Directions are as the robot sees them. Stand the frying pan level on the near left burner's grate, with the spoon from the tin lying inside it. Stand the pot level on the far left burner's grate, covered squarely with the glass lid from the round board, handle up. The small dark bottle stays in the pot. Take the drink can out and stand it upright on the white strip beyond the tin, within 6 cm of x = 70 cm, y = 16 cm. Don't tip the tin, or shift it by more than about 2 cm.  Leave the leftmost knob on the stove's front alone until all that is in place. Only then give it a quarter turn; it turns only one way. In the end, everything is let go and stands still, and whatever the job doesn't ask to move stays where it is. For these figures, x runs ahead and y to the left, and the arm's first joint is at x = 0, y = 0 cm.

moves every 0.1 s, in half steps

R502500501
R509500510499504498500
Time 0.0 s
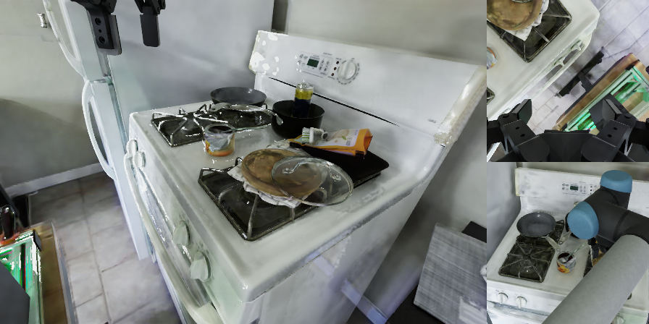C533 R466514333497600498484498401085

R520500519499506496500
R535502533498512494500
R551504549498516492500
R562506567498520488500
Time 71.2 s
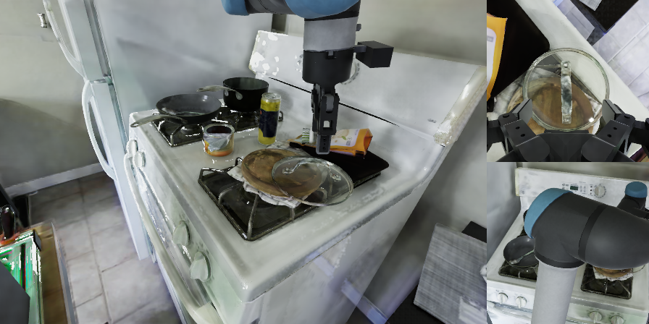C533 R538552352513599498484500401084

hold
hold
hold
hold
R501512502500498500460
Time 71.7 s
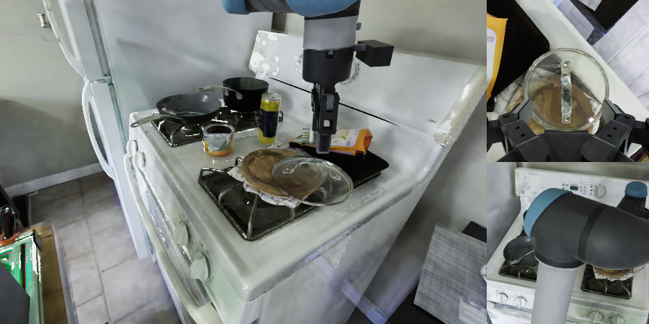C533 R538552352514599498484500401084

R502524501500498500460
R502536501500498500460
R502546501
R501552502500498500471
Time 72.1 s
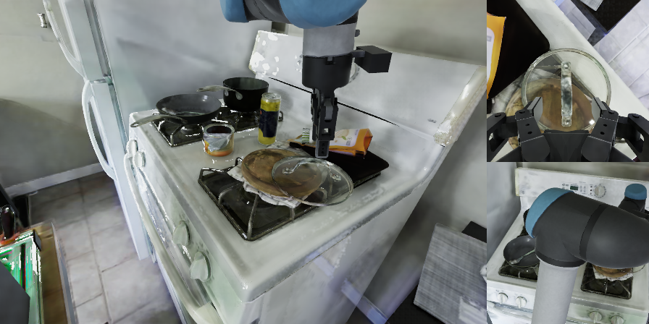C533 R538555352514599498485500401053

R501554502500498500485
R501556502
R501550502
R501544502
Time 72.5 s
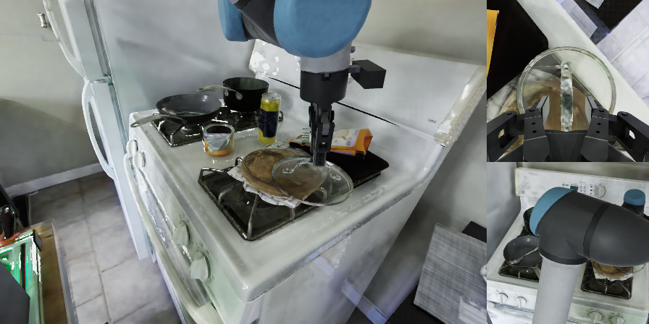C533 R538560352514599498485500401045

R501536502
R499528502
R499520502
R499514502
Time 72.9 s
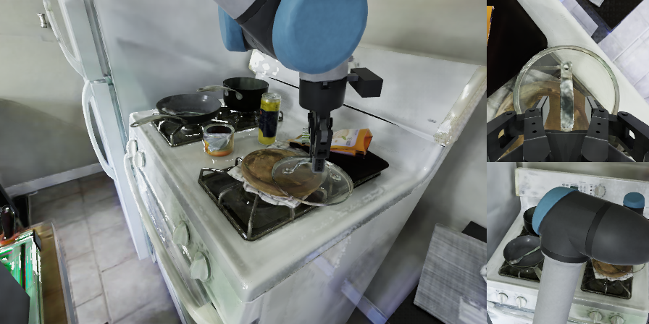C533 R539563352514599498485500401045

R499512502
R499510502501500502460
R498508501501500502460
R498506501501500502460
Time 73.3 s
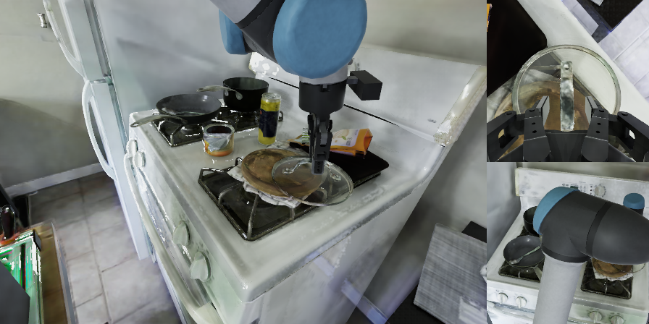C533 R538564352514599498485500401040

hold
R498500501500500500466
R500498500500500500479
R500498500500500500485
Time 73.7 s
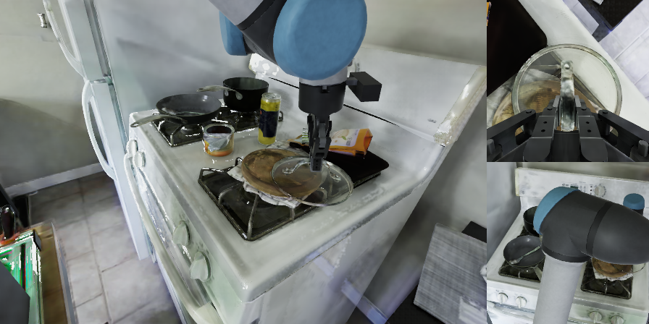C533 R538564352514599498485500401014

R500498500500500500485
R500498500500500500485
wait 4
R500486500
R500474500
R500462500
R502452501
R504448501
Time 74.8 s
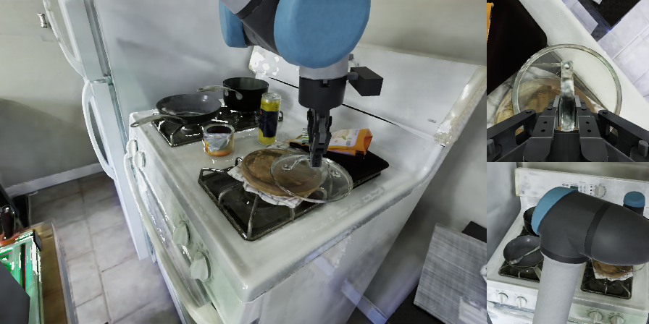C533 R538561352513599498485500401014

R504444501
R504444501
R504454501
R505454503
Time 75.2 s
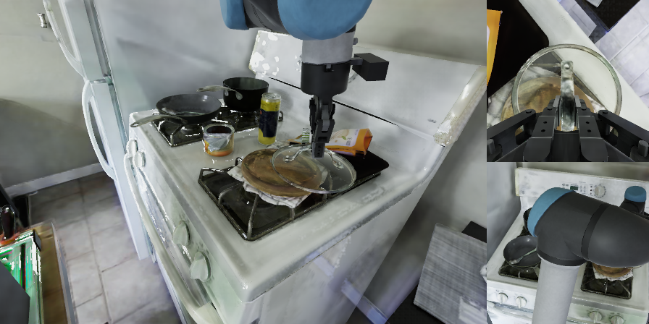C533 R538556352513599498485500401014

R507452502
R507448502
R505446503
R504444501
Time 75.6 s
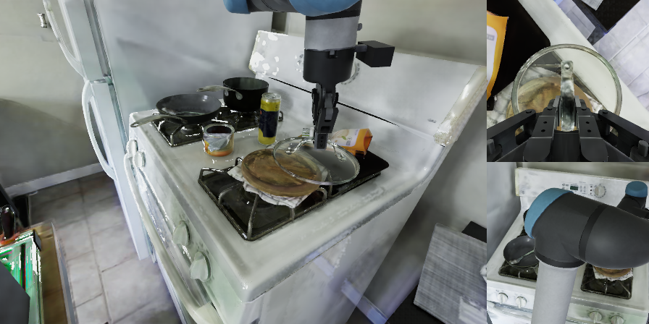C533 R538551352513599498485500401014

R504442501
R504442501
R504454501
R504466501
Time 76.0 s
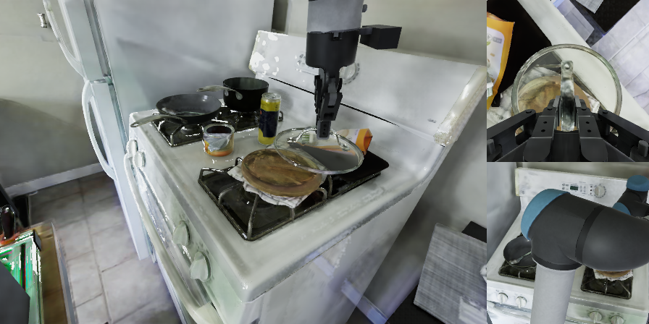C533 R538546352513599498485500401014

R504476501
R504484501
R504488501
R504494501
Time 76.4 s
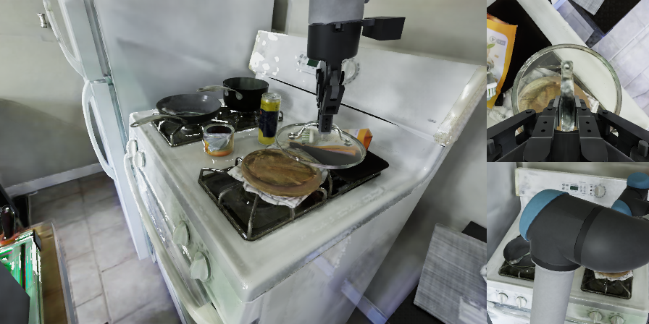C533 R538543352513599498485500401014

hold
hold
hold
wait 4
R498504501
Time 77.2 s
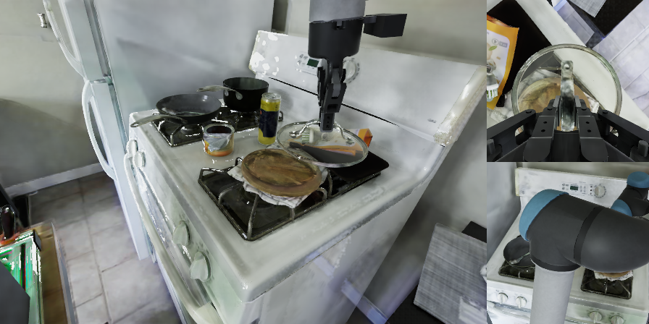C533 R538543352514599498485500401014

R498504501
R498504501
R501502510500496500490
R507496544500486500490
R514486594500472500490
R520474657500454500490
R519466722500436500490
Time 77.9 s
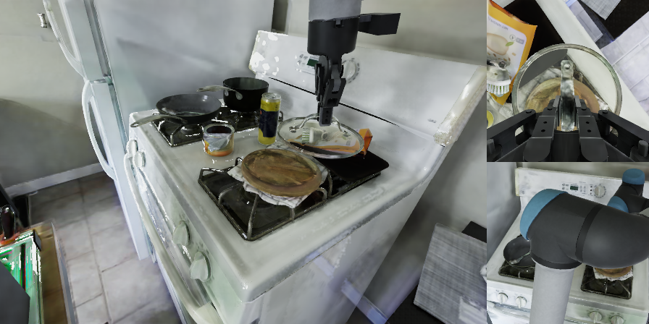C533 R540542362514599499495500400014

R506460782500422500490
R500468734500436500490
R477468768500426500490
R476476697500446500490
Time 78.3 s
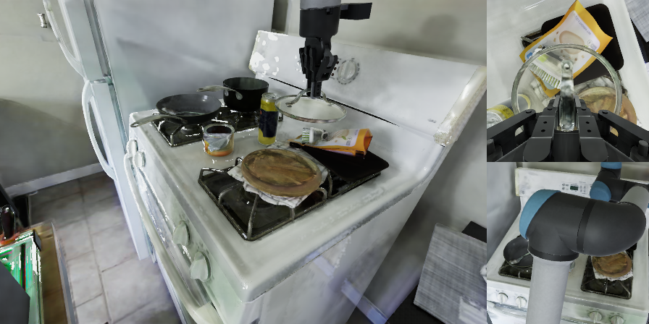C533 R540538392513599503524500403014

R452476742500434500490
R420474781499424498490
R429480733499438498490
R397480761499428498490
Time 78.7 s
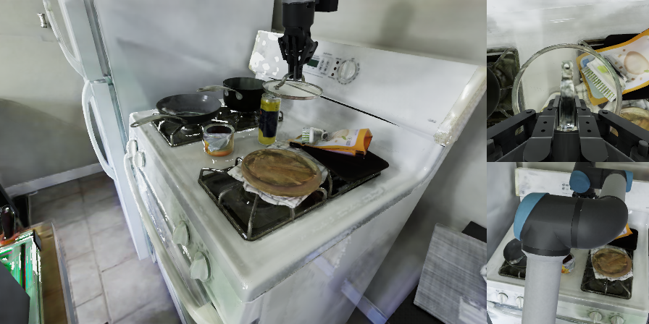C533 R534536421512599507550499413014

R418486690500448500490
R391486713500440500490
R369488722500436500490
R389492678500448500490
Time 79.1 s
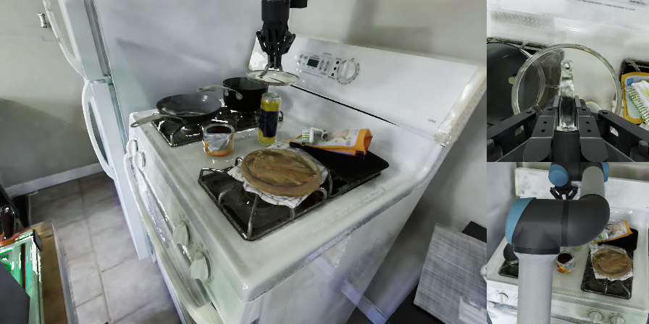C533 R522534447511599509570499428014

R378492677499448498490
R383494652501454498490
R402496624501462498490
R428496587502474499490
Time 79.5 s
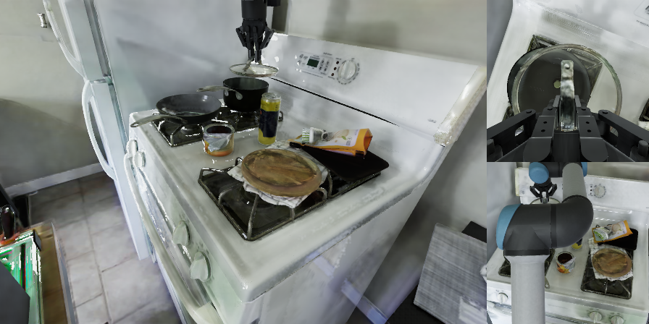C533 R508534465509599511582499443014

R454496554500484500490
R475496528500492500490
R488496514
R494496506
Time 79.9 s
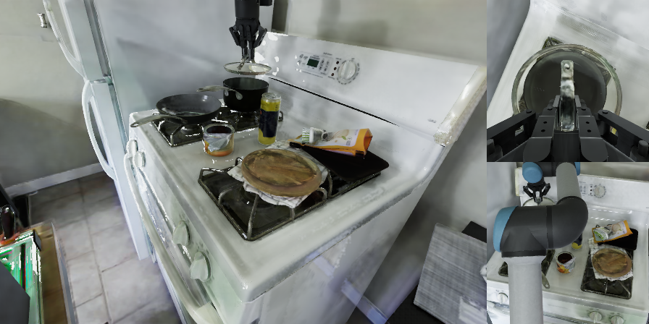C533 R504534470509599512585499447014

R497496503
hold
hold
hold
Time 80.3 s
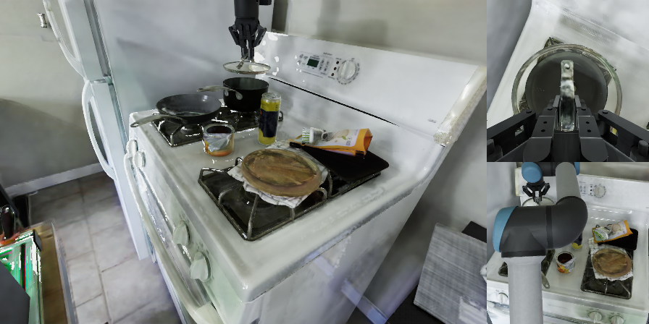C533 R504534470509599512585499448014

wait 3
R500514500
R500526500
R500536500
R499546498
R498550499
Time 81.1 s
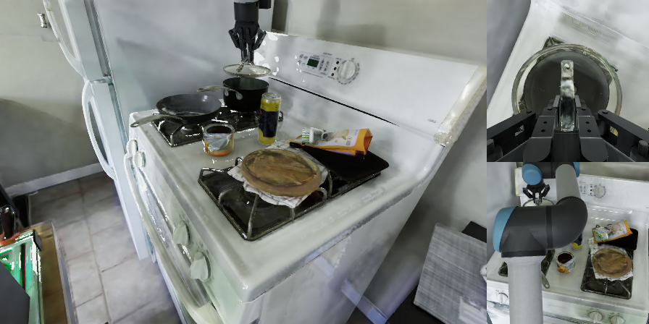C533 R504537470509599512585499448014

R498554499
R498548499
R498540499
R498532499
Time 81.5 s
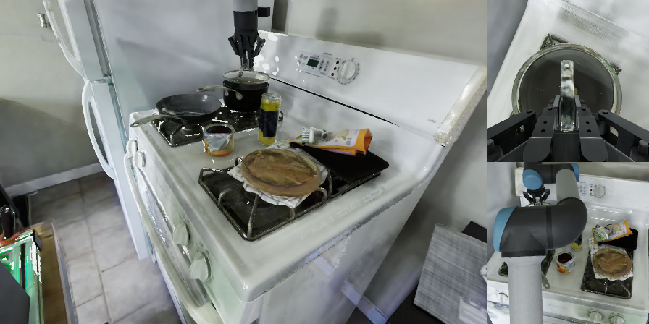C533 R504541470509599512585499448014

R499528498
R499524498
R499522498
R500522500
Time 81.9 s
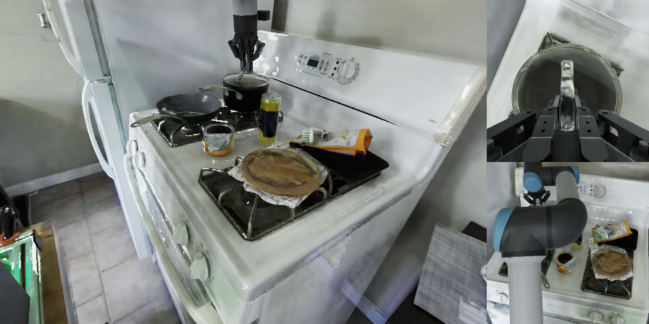C533 R504544470509599512585499448014

R500518500
R500514500
R499510498
R498508499
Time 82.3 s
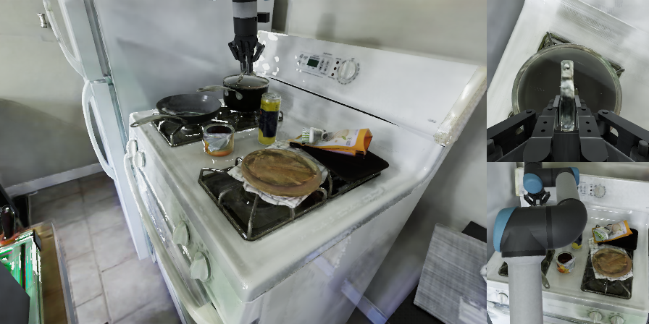C533 R504545470509599512585499448014

R498506499500500500521
R499504498500500500521
R500502500500500500521
R500500500500500500521
